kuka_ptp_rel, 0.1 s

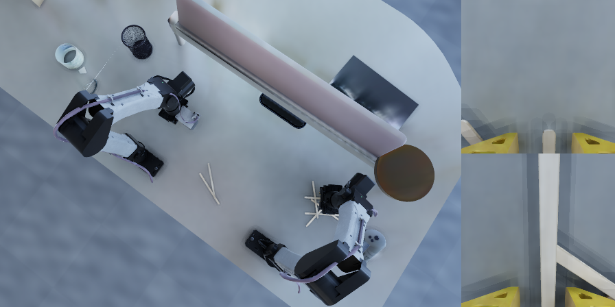R joints -10 100 55 -46 0 49, 277 -354 12, -1 1 -100, -86 -51 0, 22. L joints -8 88 41 -45 0 79, 216 283 12, -2 0 -100, -100 -6 2, 27. Camera 124 -43 964, 9 7 -99, 58 -81 -1

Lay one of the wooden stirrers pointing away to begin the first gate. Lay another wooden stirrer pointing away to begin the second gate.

R: PTP_REL {A1 -0.02, A2 0.12, A3 -0.10, A4 0.16, A5 0.04, A6 0.08}
R: GRIP(21.7)
L: PTP_REL {A1 -0.04, A2 0.13, A3 -0.25, A4 0.45, A5 0.02, A6 -0.09}
L: GRIP(27.5)
